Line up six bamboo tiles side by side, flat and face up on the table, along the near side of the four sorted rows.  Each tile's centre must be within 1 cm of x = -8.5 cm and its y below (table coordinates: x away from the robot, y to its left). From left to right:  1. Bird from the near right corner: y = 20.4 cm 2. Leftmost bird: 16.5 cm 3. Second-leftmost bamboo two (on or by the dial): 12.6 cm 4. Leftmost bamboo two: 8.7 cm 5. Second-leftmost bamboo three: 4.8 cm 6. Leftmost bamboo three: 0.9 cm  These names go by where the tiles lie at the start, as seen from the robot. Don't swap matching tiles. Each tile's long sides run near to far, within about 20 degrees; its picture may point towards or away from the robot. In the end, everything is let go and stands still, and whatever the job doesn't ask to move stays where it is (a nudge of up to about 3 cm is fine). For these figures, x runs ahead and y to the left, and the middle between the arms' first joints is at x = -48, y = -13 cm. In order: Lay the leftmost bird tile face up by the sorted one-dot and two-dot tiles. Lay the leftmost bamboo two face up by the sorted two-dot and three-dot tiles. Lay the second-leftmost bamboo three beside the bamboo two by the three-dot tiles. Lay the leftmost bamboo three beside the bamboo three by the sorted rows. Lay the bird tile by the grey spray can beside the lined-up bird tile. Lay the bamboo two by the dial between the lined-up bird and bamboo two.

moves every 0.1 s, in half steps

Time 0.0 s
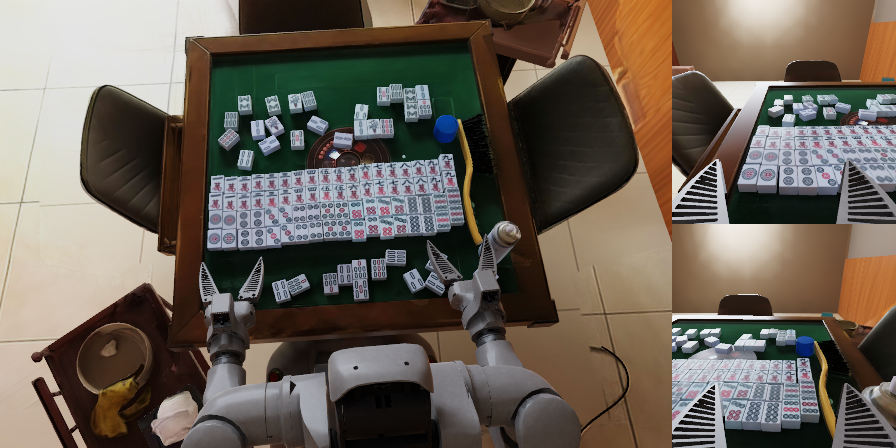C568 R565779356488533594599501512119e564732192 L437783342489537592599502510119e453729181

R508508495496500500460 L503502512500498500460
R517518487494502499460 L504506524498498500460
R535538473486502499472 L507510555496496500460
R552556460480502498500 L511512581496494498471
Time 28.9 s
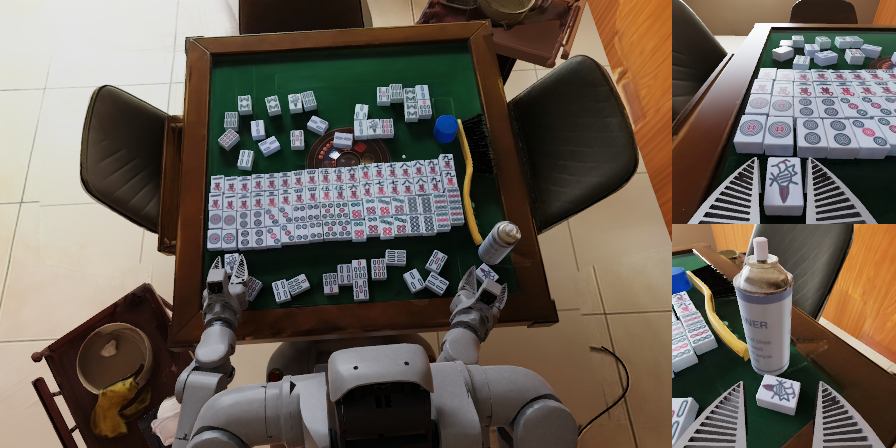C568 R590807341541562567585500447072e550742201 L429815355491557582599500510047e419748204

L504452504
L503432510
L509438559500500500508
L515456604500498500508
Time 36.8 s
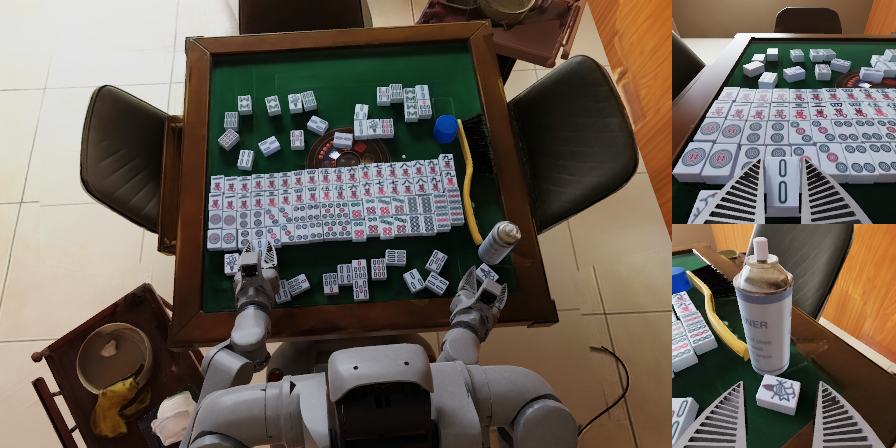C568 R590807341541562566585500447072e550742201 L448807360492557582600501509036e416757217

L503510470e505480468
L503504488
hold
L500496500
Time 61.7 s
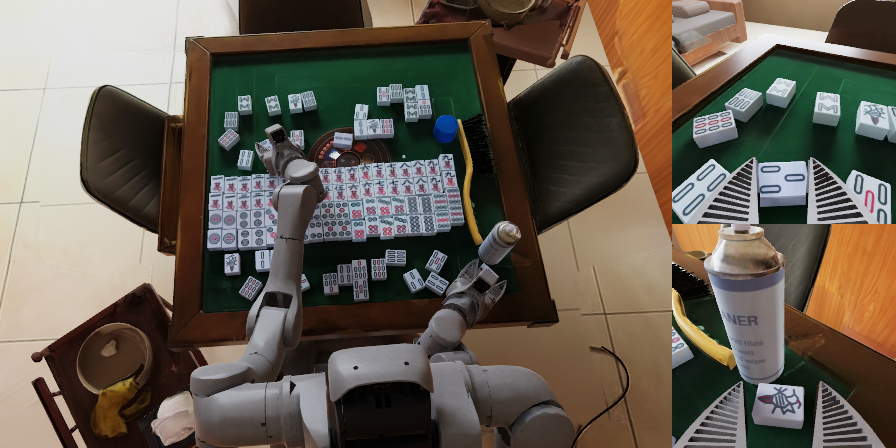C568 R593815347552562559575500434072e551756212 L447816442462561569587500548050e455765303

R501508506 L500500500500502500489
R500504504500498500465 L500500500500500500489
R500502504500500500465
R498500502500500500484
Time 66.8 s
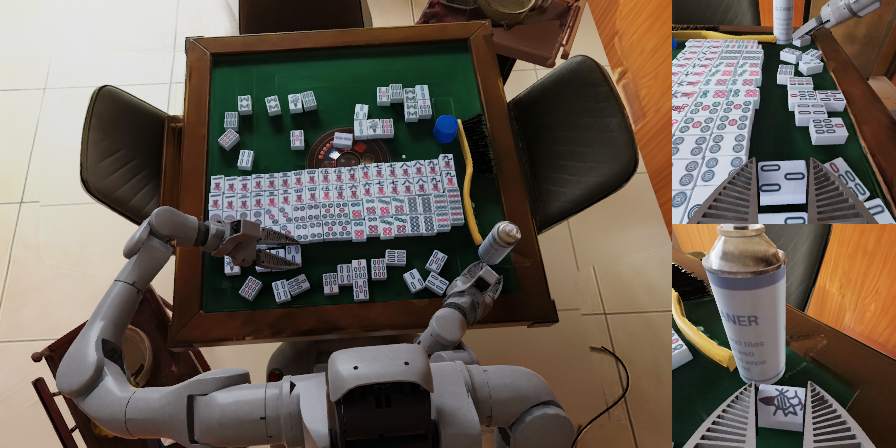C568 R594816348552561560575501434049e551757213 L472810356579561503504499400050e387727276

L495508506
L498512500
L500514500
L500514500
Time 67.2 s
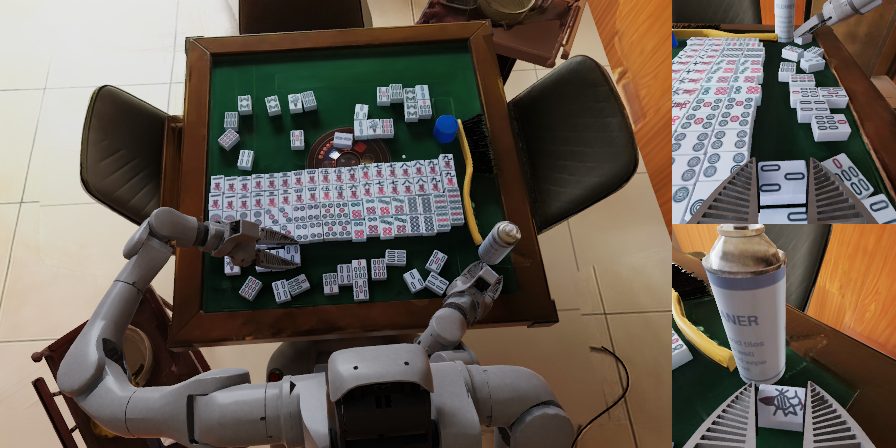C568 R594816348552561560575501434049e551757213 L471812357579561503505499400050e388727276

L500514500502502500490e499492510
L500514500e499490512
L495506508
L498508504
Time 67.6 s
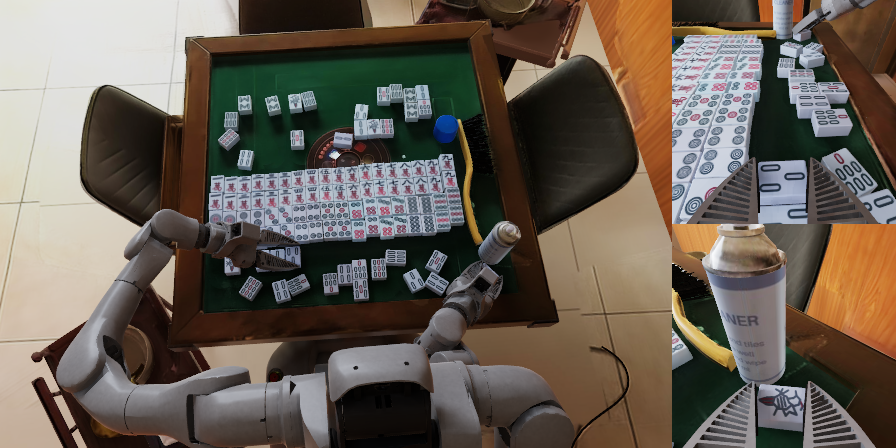C568 R594816348552561560575501434049e551757213 L471814356579561503504500400050e388727278

L498512500
L500512500
L500508500
L500504498e499494506
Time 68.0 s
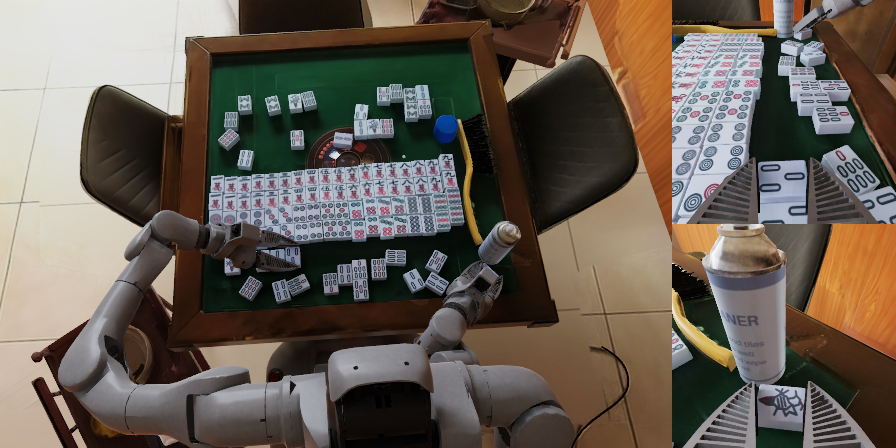C568 R594816348552561560575501434049e551757213 L471816356579561503504500400050e388727278

L500504498
hold
hold
hold
hold
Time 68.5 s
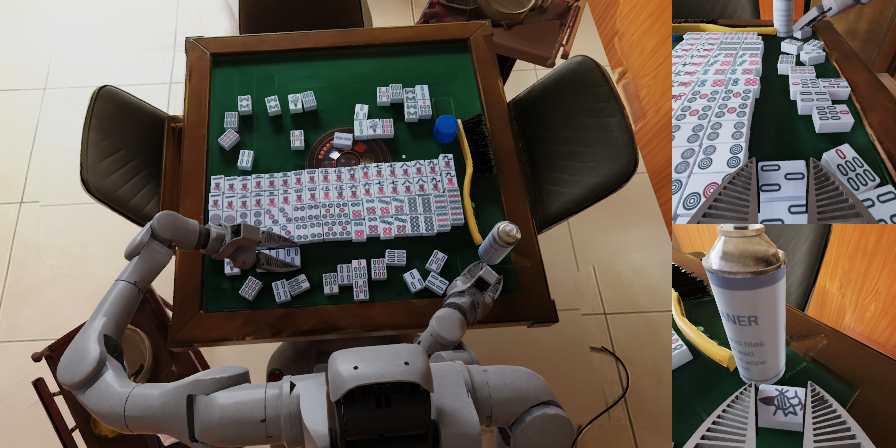C568 R594816348552561560575501434049e551757213 L471816356579561503504500400050e388726278

R500486500 L502500500500500500514
R500474500 L502500500500500500511
R500478500e510504501 L502500500500502500508e500496504
R496456502500498500490 L500490498
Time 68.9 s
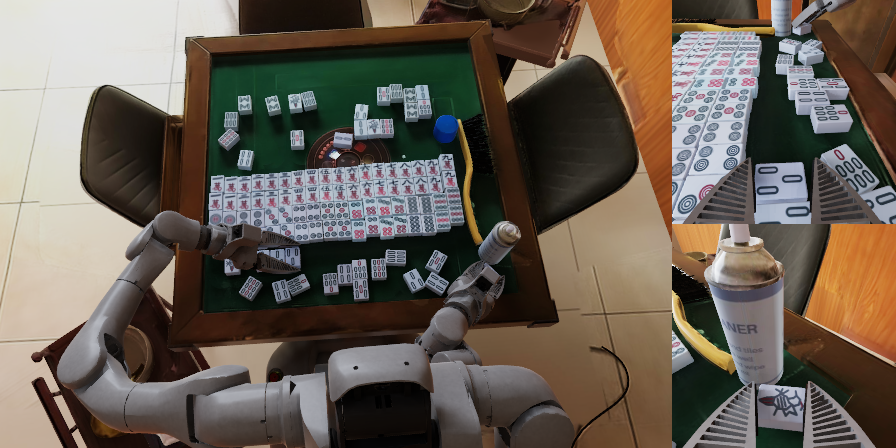C568 R594812347552562559575500434049e552757212 L471816356579561503503500400059e388726279

R490426503 L498474504
R444430503506478501490 L493450505500498502500
R400450499508460499490 L489430507498494502500
R378476489507448495490e583432423 L453438536498480502500
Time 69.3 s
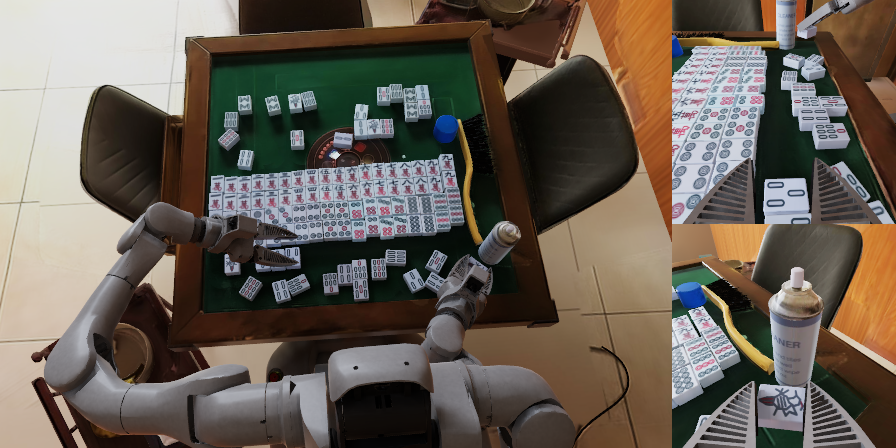C568 R582801347543560568584502446049e558754207 L471806358579561504505501400059e386720277

R369490488508444495490e582428433 L418456565500464502500
R363498484506444497490 L397476579498456502500
R363500484506444497490 L389490578496454504500
R362498490506444497490 L388496582498452504500
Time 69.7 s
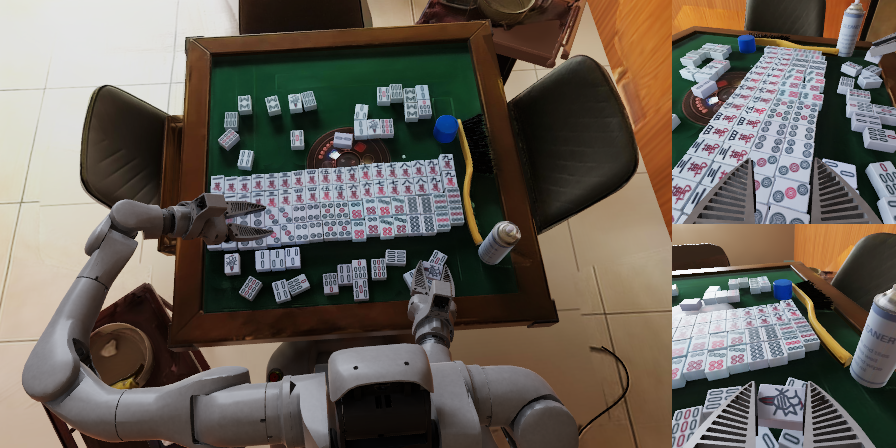C568 R551800345509555583599502488049e578743199 L451797376574561530537501407059e384711273

R360498492506442497490e579502517 L388500582498452502500
R361496500506442499490e565524534 L388506582496452502500e499508484
R363496504504444498490 L388506584498452502500e499522486
R365494510504444498490 L397524573494452497500
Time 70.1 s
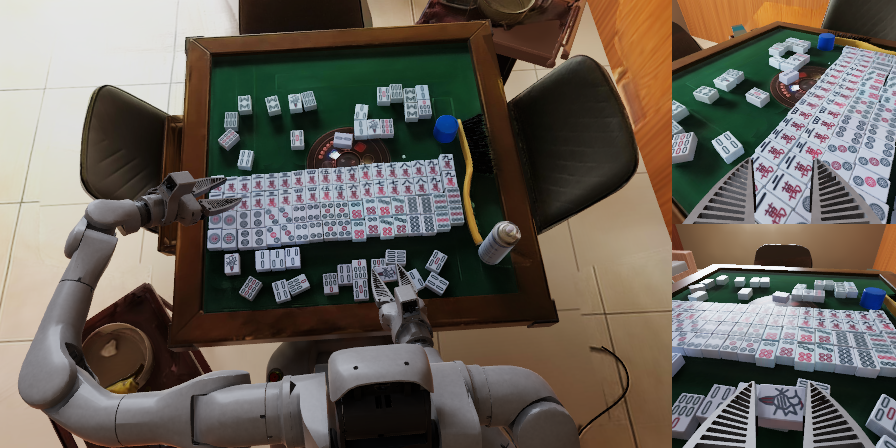C568 R522800344476553581596501528049e591749206 L428796395559561553566502425059e384711270

R362490516504442500490 L397520573494452497500
R364488520504442500490 L407506576498458500500
R369486525504444500490 L418502569500466500500e505542510
R369488527504444498490 L443500549500476498500e505542508
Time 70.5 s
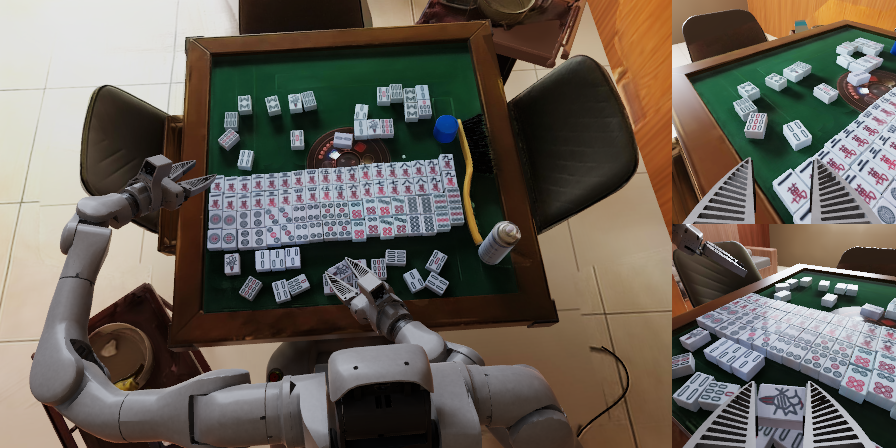C568 R494801345444553564576502565049e593766229 L410796409542561567584502445059e384716272

R367488526506444499490 L465508529498484498500
R367488530506446499490 L483508513498492500500
R369488531506446499490 L493504505
R366490534504446498490 L498506498
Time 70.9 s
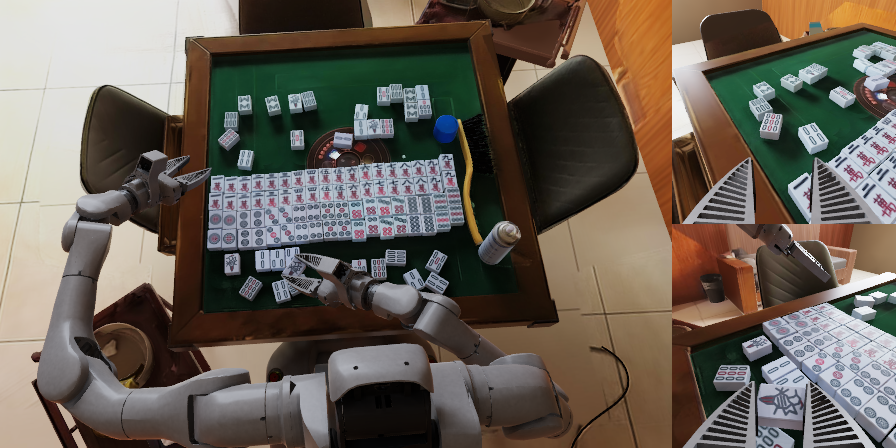C568 R465802345423553536544502590049e588777264 L407797412539561569586501450059e385719273

R366494536504446496490 L498506498e502518496
R366494538505448494490 L498506498e502520496
R364494540507450493490 L507514493
R372494537507456493490 L503510492
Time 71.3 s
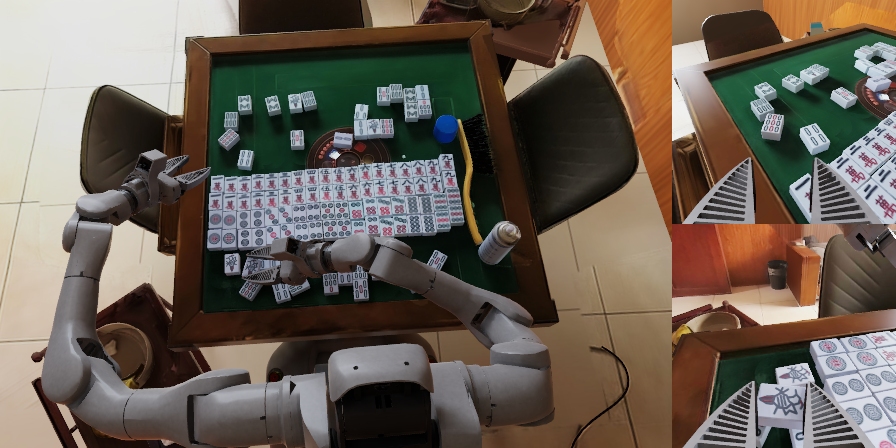C568 R442806347418557508511502599049e578774296 L406796413539561569587501450059e385721272

R380492538507458493490 L500506496
R399492533505466494490e406430606 L500506496
R413488530506472497490 L500506496
R438488517504480498490 L500506496e502516498
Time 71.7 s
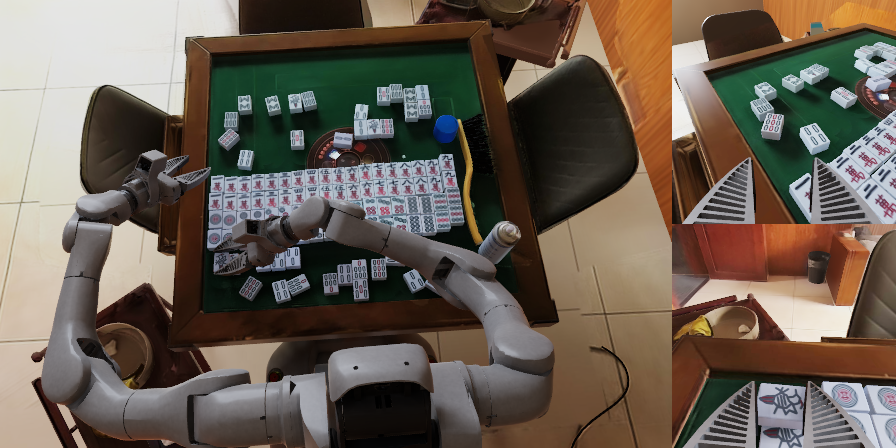C568 R422809350422561488486502599049e559762317 L406796412539561569587501450059e385721272

R459486512504488500490 L500506496e504518498
R479490508 L507512495
R492492503 L505510494
R498496502 L500506496
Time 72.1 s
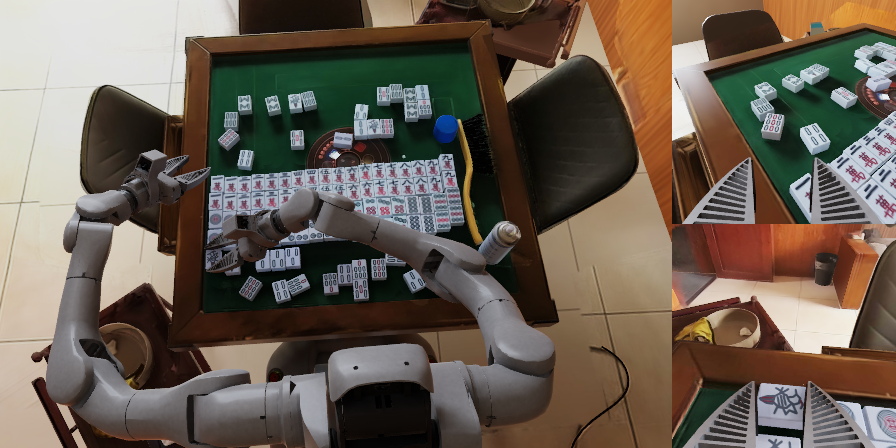C568 R417807352423561485481500598049e554758320 L406796412539561569587501450059e386723272

R498496502 L500506496
R498496502 L500504496
R498496502 L500504496
R498496502 L500506496
R498496502 L500506496
L500506496
L500506496
L500506496
L500504496
hold
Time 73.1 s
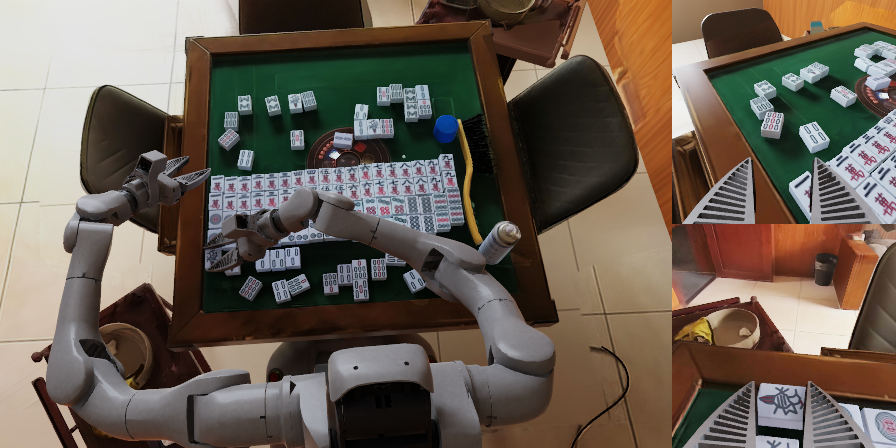C568 R417807352423561485481500598049e554758320 L406797412539562569587501450059e386723272

hold
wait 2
R502504500
R502508500
R504512500498502500490
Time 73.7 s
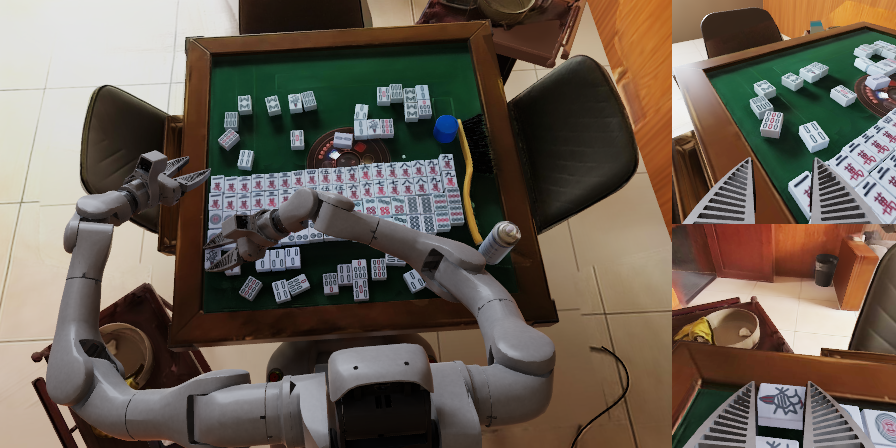C568 R417807352422561485481500598049e554758320 L406797412539562568587501450059e386723272

R506514501
R504514500
R502514502
R502516500
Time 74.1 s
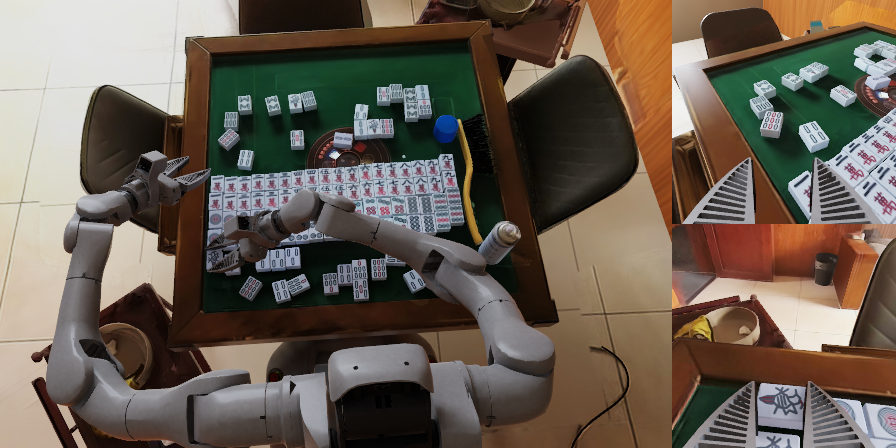C568 R417809352422561485481500598049e554758320 L406797412539562568587501450059e386723272

R502516500
R500516500
R500516500
R500516500
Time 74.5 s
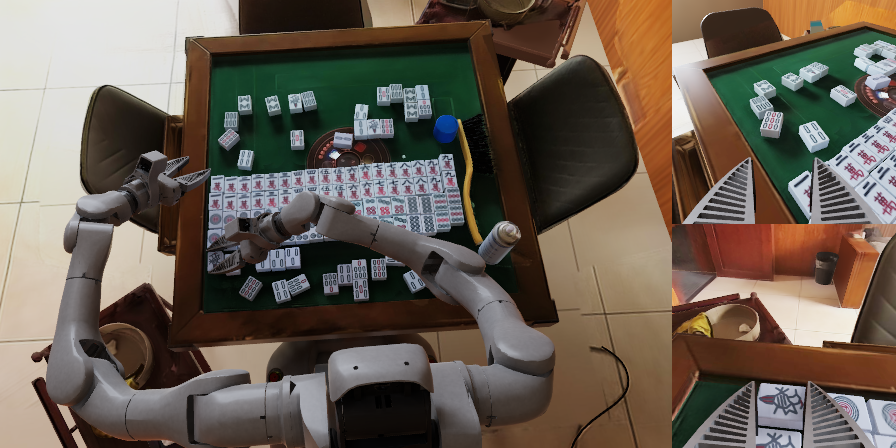C568 R417812352422561485481500598049e554759319 L406797412539562568587501450059e386723272

R500516502
R500512500
R500510500
R500512500
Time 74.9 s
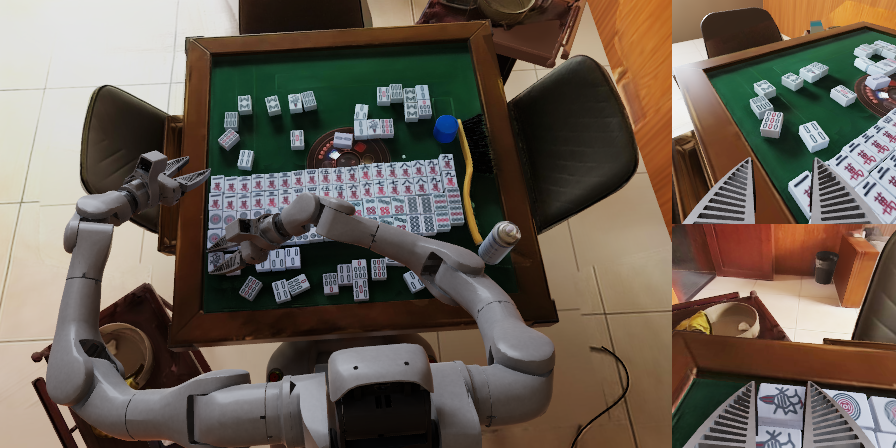C568 R417813352422561485481500598049e554759319 L406797412539562568587501450059e386723272

R500516500
R500514500
R500508500
R500504500
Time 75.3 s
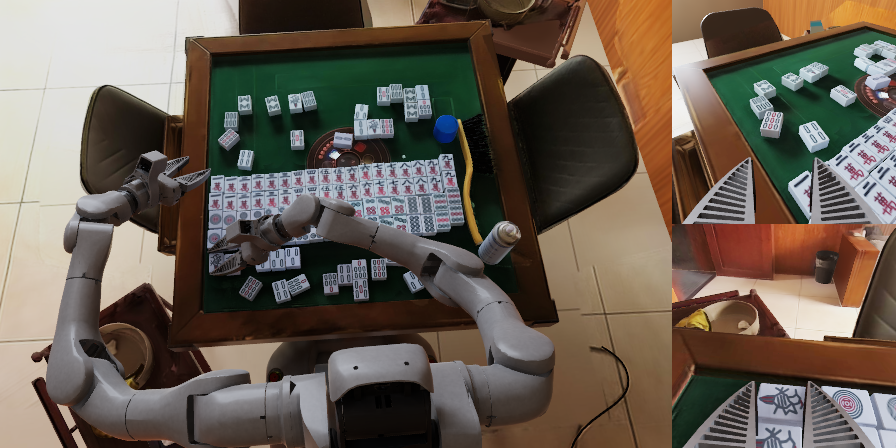C568 R417815352422561485481500598049e554760318 L406797412539562568587501450059e386723272

R500504500
R500504500
R500504500
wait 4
R500500500500500500514
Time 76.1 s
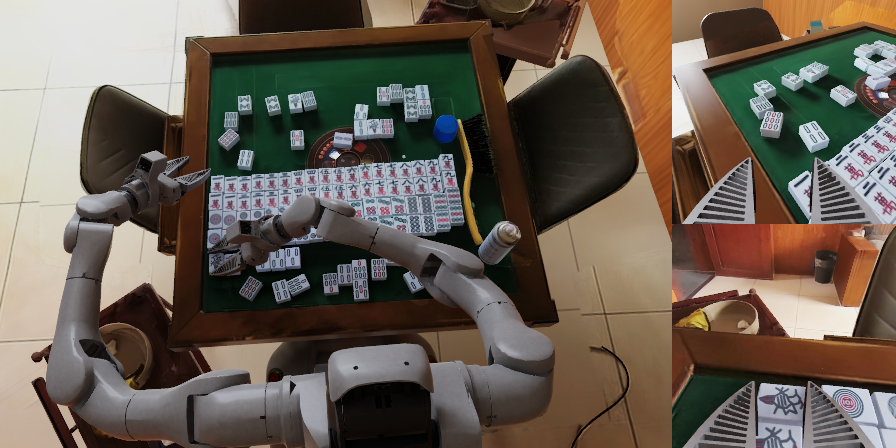C568 R417815352422561485481501598050e554760318 L406797412539562568587501450059e386723272

R500500500500500500511
R500500500500500500508
hold
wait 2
R500488500
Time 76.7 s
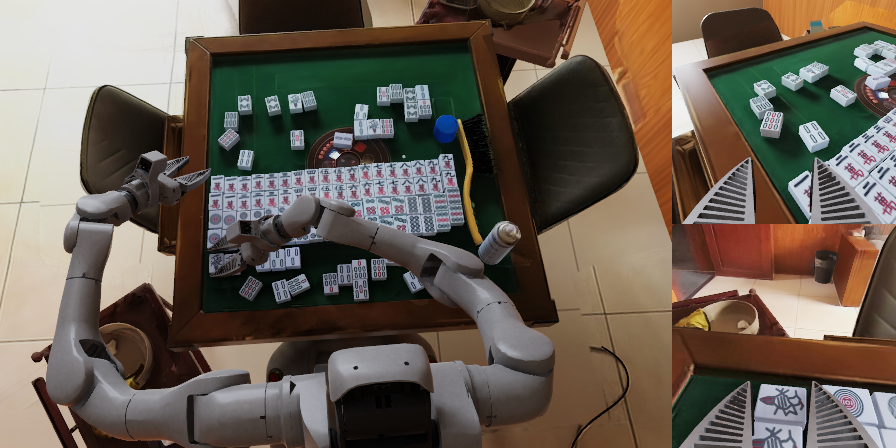C568 R417815352422561485481501598057e554760318 L406797412539562568587501450059e386723272

R500476500
R507448509500504500500
R513422517500508502500
R544438550501528506511
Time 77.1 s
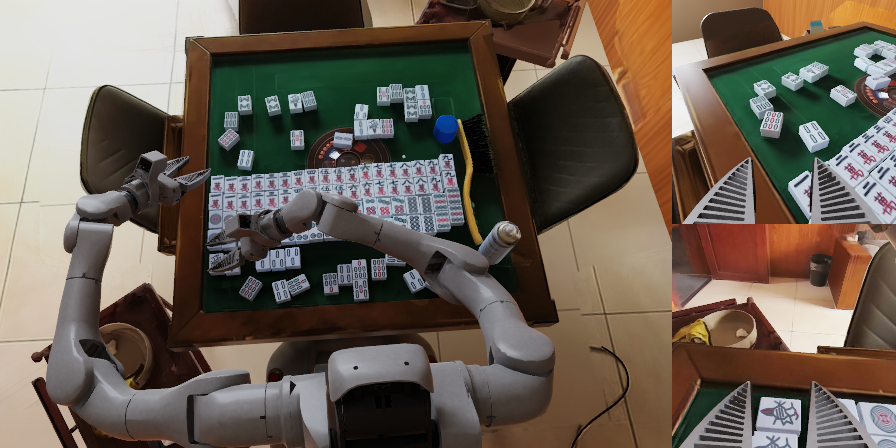C568 R418806353422561487484500599057e555759319 L406797412539562568587501450059e386723272

R573464579501546508511
R595498581497554508506
R594506577497554510500
R592510572497552508500
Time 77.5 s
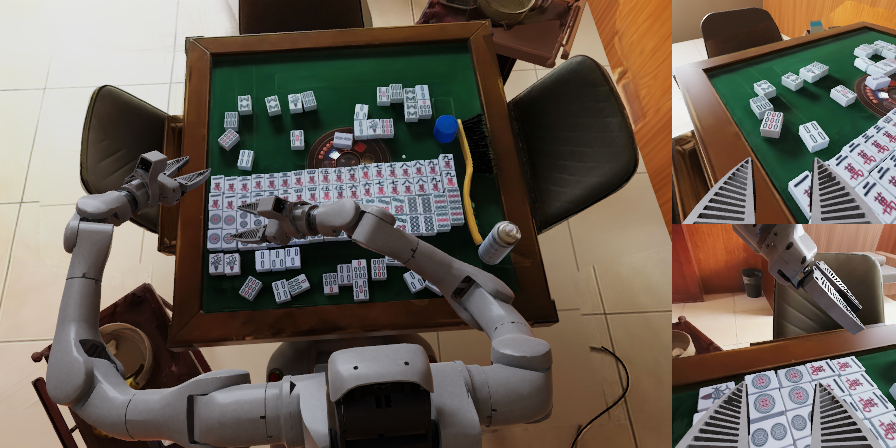C568 R436799376419554523526497597067e567770306 L406797412539562568587501450059e386723272

R588510570495552506500
R586508570495554506500
R582506568495554506500
R582508572498554504500
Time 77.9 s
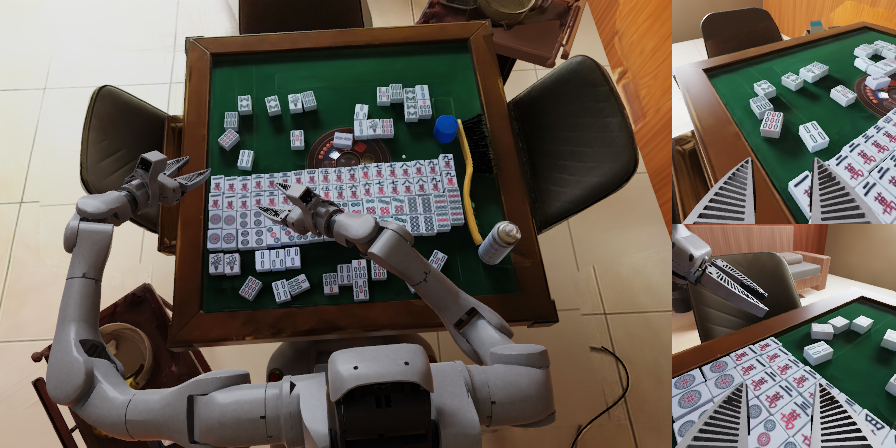C568 R455799394433551553562499579067e564776291 L406797412539562568587501450059e386723272

R580506573498552502500
R580506575496552502500
R579504579496554502500
R581510579496556500500
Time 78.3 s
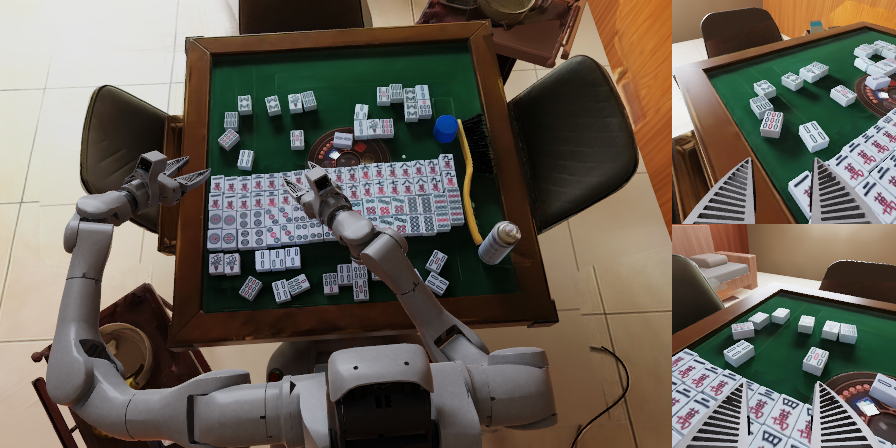C568 R473800411459551575587499549067e551776283 L406797412539562568587501450059e386723272

R581512581494554499500
R579516585490554501500
R580518589490554501500
R567514584490546503500e444452563
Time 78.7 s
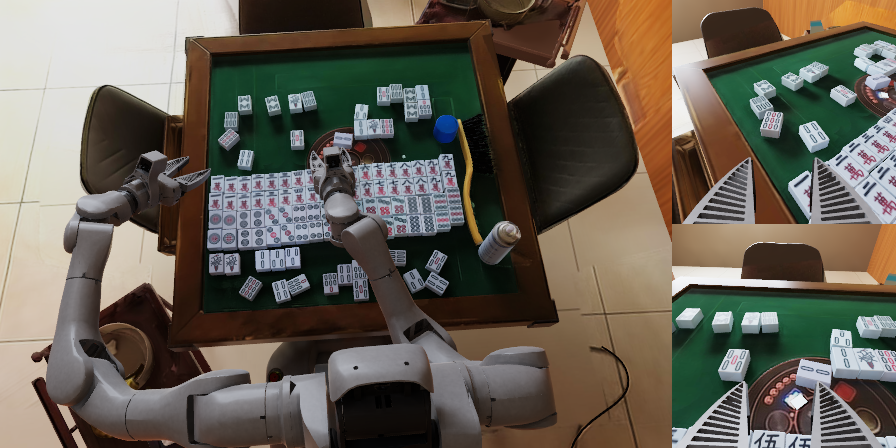C568 R490805427488556582599499515067e535769284 L406797412539562568587501450059e386723272

R559514578490542501500e461450577
R549506563492530499500
R523498540496518502500
R506496521498508502500
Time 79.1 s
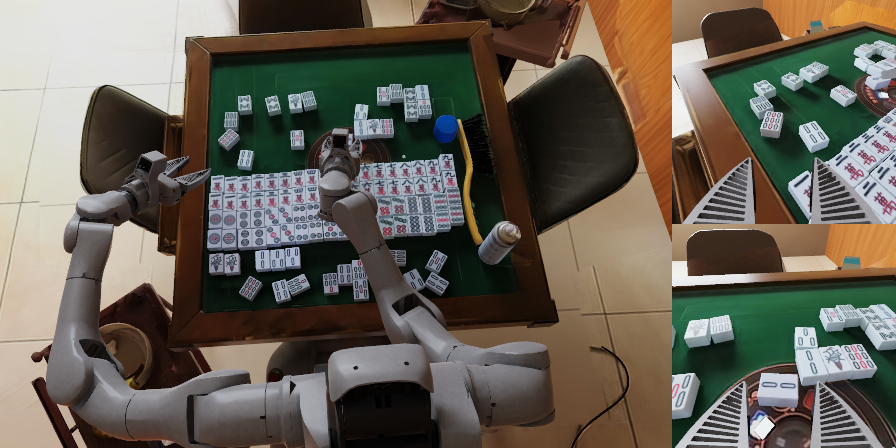C568 R501808438507562579600499492067e528761296 L406797412539562568587501450059e386723272

R499494510
R500496504
hold
hold
R502502504
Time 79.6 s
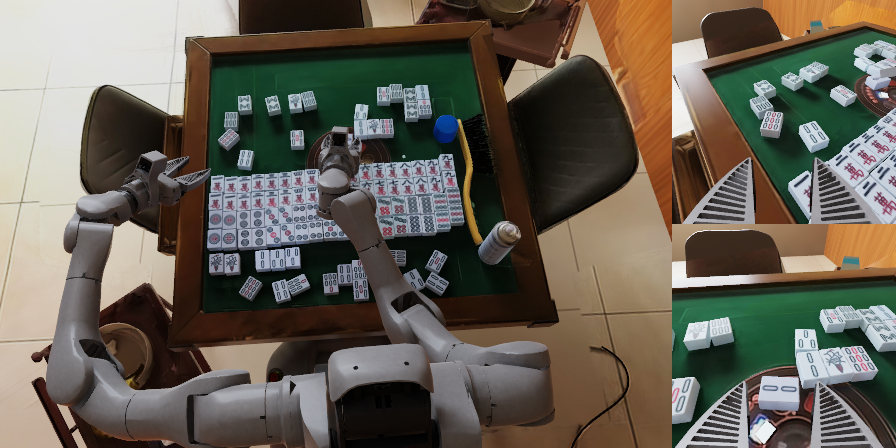C568 R501808439507562578600499492067e528760297 L406797412539562568587501450059e386723272

R501508506
R499508506
R499508506
R499508508e519510510
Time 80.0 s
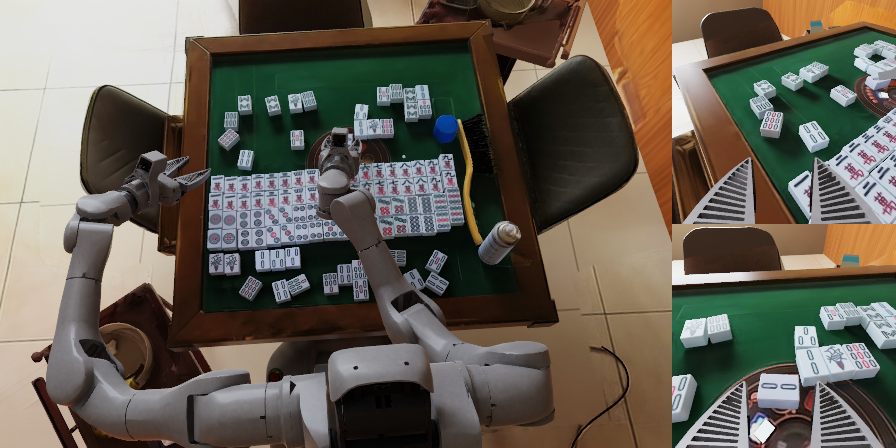C568 R501810439507562578600500491067e528760298 L406797412539562568587501450059e386723272

R499506506e521510512
R507502511
R501504510
R497506510
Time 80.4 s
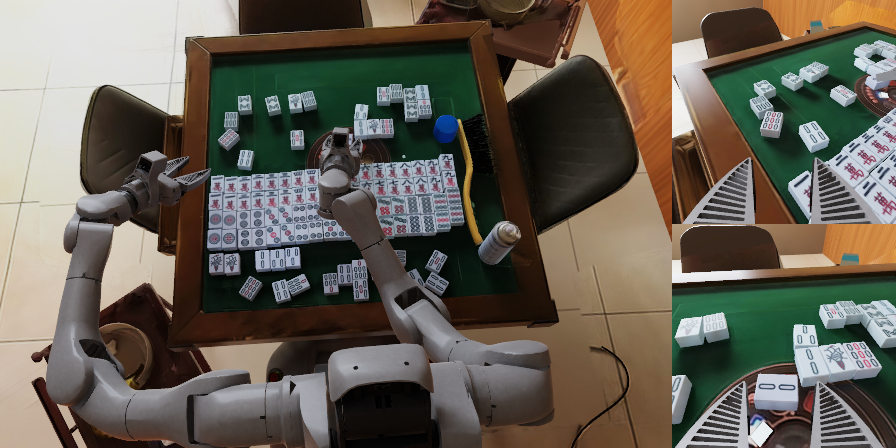C568 R502812441508562578600499491067e531761300 L406797412539562568587501450059e386723272

R495506510
R495506510
R495506510e513504509
R497504510e515504509
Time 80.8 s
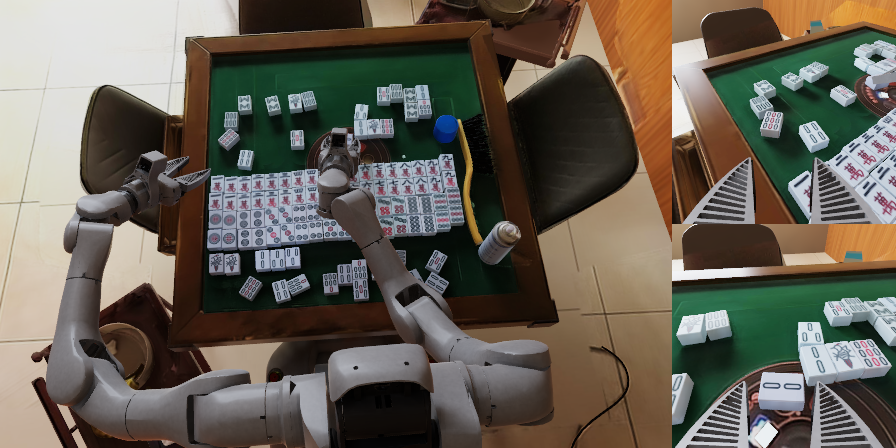C568 R500814442507562578600500492067e531761301 L406797412539562568587501450059e386723272

R505504510
R501504510
R497504508
R495502510
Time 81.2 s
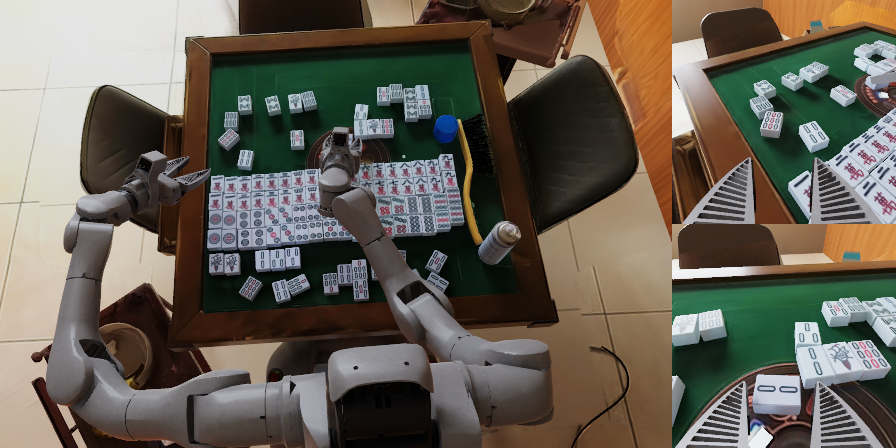C568 R502815443508562578600499491067e532761302 L406797412539562568587501450059e386723272

R495504510
R497504512
R499502512
R499500508502498502469e511502507
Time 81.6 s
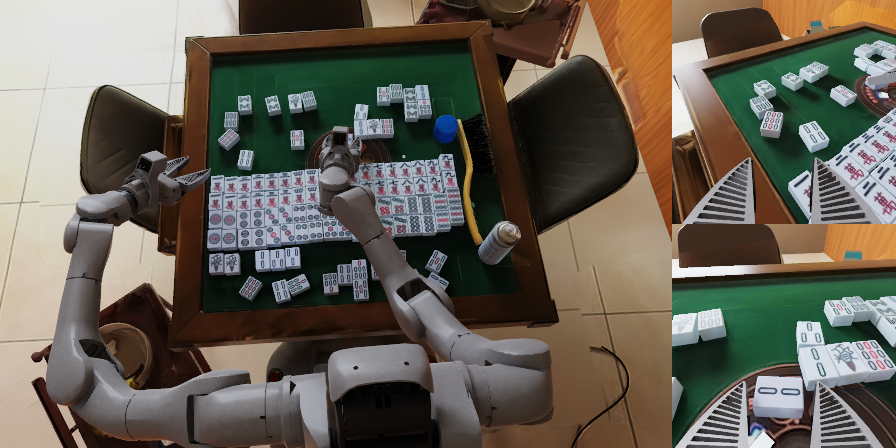C568 R501816445507562578600499491067e532760303 L406797412539562568587501450059e386723272

R497498506502498502469e510504505
R500498504500500502487
R498496502500500502487
R498496502500500502487
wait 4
